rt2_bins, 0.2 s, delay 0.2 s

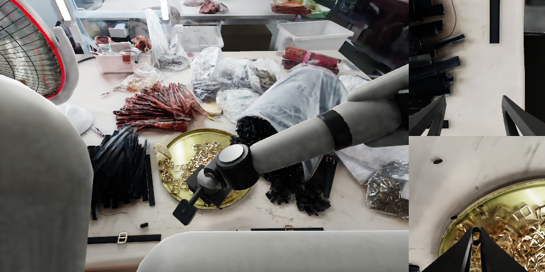R 329 46 62, 9 -1 -100, 63 78 5, 8. L 269 450 103, 1 -33 -94, -100 -2 0, 58. Base. Camera 63 63 590, 69 -1 -72, -1 -100 1

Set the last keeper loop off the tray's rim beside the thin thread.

0 127 139 124 128 124 117 255 128 128 128 128 128 128 86 128 128 128
